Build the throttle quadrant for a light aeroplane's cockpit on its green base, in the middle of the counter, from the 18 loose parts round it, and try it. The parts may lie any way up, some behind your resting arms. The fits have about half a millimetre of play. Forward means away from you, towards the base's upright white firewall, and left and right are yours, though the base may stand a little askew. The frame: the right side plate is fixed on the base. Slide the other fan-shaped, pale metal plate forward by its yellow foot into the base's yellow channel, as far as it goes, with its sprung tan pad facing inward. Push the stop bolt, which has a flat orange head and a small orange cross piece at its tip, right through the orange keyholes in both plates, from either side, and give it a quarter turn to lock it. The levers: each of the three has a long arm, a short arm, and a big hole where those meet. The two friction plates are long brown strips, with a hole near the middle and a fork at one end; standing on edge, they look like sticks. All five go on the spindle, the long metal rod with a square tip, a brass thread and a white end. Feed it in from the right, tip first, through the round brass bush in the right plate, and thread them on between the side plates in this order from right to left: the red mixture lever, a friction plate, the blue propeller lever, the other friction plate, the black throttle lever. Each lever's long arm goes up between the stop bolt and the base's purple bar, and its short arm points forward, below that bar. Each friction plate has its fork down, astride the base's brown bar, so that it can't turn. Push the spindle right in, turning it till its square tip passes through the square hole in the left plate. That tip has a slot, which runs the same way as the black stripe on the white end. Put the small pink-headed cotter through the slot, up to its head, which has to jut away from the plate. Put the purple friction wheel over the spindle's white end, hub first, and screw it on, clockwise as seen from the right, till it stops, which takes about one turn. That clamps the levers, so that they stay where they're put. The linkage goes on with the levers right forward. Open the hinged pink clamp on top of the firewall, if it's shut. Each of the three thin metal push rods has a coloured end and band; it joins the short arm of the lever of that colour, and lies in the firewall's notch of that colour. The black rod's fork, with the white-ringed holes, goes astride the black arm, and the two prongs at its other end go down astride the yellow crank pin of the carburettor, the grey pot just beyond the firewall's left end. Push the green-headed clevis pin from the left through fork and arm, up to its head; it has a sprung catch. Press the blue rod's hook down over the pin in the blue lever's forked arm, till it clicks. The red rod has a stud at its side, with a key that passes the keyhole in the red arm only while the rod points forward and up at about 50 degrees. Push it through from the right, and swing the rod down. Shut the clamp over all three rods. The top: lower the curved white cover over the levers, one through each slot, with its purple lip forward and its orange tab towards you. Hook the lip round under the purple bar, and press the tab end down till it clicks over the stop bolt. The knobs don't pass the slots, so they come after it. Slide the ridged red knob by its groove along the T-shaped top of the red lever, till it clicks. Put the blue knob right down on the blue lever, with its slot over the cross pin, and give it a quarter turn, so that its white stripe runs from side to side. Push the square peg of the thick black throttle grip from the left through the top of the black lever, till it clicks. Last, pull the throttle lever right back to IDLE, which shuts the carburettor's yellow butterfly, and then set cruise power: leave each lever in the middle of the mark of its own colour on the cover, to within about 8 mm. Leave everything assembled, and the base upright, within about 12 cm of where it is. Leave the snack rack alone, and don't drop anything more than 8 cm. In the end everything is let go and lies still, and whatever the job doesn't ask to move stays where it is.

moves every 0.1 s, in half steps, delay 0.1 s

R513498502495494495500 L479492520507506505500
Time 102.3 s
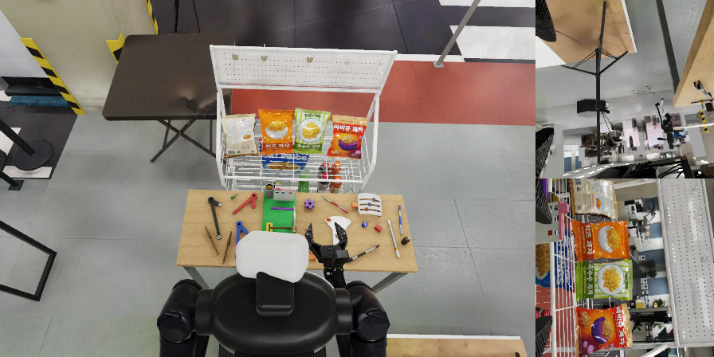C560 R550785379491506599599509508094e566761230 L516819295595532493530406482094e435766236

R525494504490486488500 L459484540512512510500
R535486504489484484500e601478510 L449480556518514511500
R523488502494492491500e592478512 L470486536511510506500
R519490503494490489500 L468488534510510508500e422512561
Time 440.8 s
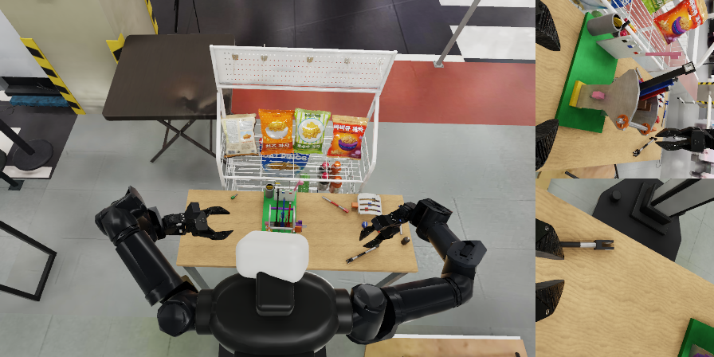C560 R597821364455588483462499592023e628720308 L463799380585547523526501403080e396697340

R517510485501498494500
R514508485501498496500
R510506488501498496500
R510506488
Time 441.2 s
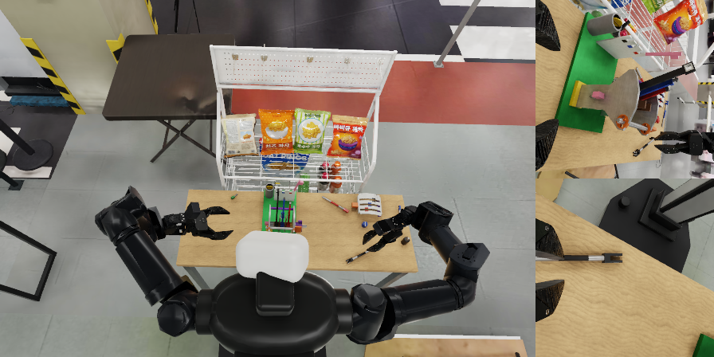C560 R601823360459589482459499591023e628719306 L463799380585547523526501403080e396697340

R508506490502498498500
R510506490501498496500
R506504491
R503502495
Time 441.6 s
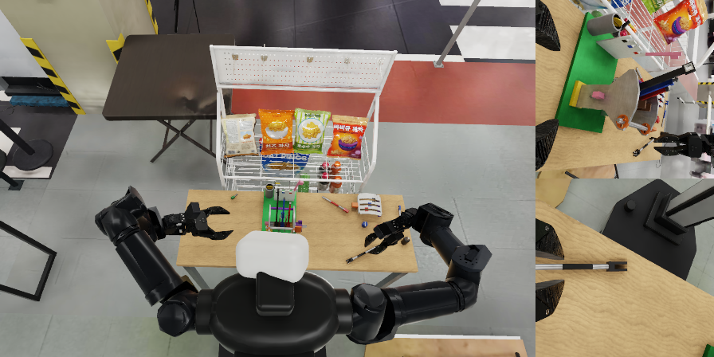C560 R603824358461590482458500591023e629719304 L463799380585547523526501403080e396697340

hold
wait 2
R518500507498500502500
R531502513
R537504515498500502500
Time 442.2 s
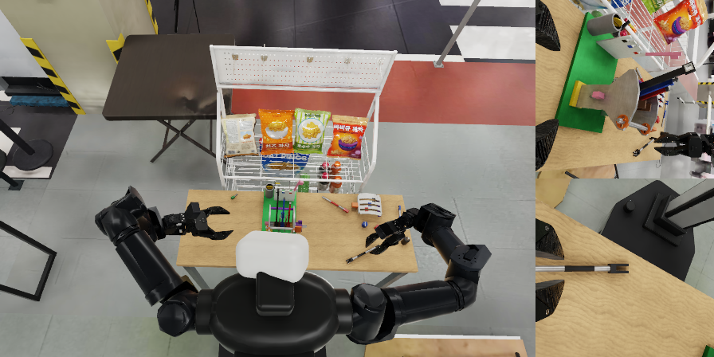C560 R604824359460590482458500591023e628719305 L463799380585547523526501403080e396697340

R528502511
R526502509
R520500507498502502500
R515500505
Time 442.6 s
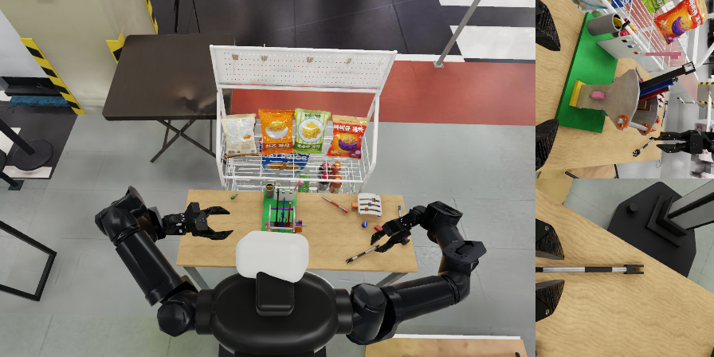C560 R610824361459589481457499590023e626722310 L463799380585547523526501403080e396697340

R517502505
R516502507
R514502508498500502500
R509500504
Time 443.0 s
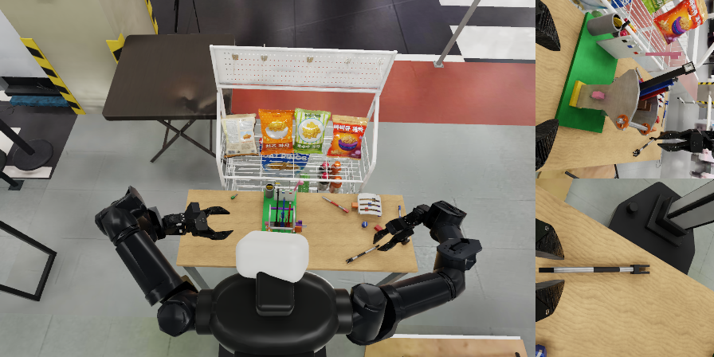C560 R612825362458588481458499591023e625724313 L463799380585547523526501403080e396697340

R506502501
hold
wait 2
R493512497
R489522494
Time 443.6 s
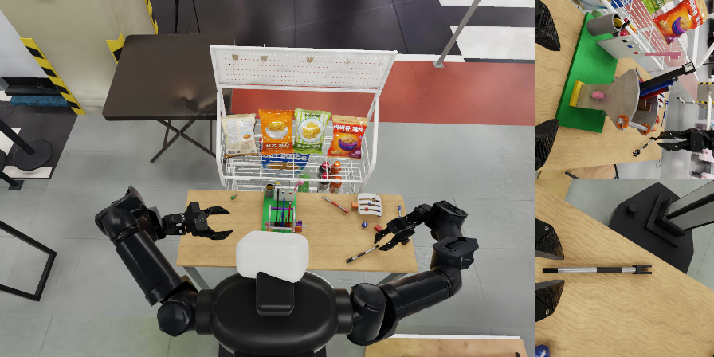C560 R613825362457588481458500591023e623726314 L463799380585547523526501403080e396697340

R486524492
R487518496
R489516496
R491514496
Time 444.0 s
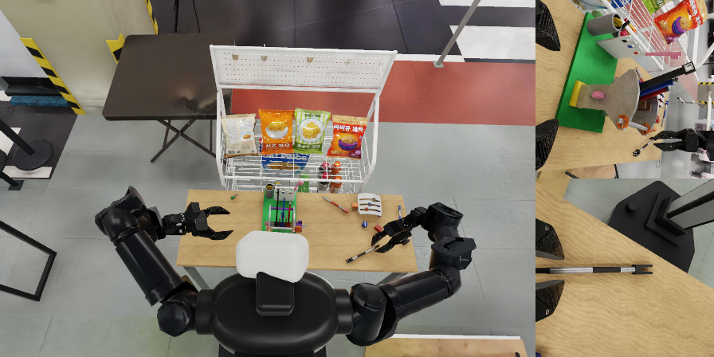C560 R611829361457588481458500591023e623727314 L463799380585547523526501403080e396697340

R491514496
R494510499
R494510499
R496512499
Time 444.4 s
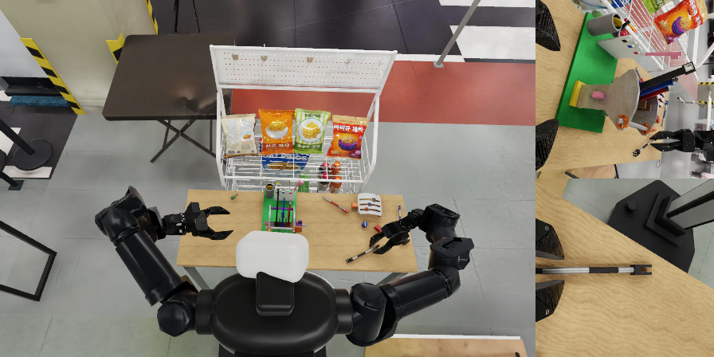C560 R610832361457588480458500591023e623728314 L463799380585547523526501403080e396697340

R497508496
hold
hold
R500500502500500498477
